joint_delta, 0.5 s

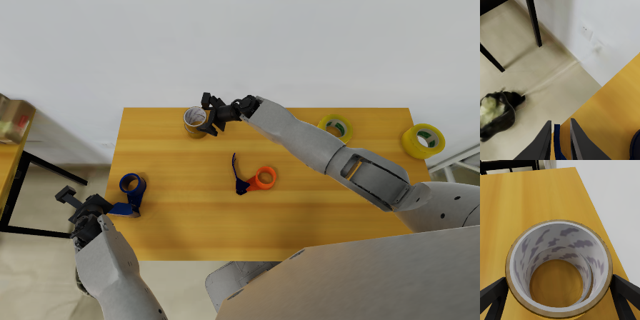R joints -17 -19 27 65 -9 -9 35, 671 -88 84, 54 68 -49, 78 -63 -1, 89. L joints -6 5 9 -90 15 39 -12, 568 371 72, 68 21 -70, 32 -95 2, 16. Torso joints -192. Base. Head -29 68. Camera 184 24 852, 33 -18 -93, -50 -87 0

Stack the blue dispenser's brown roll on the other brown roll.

R499501500500500500500501 L499502501500500499497501 B500500500
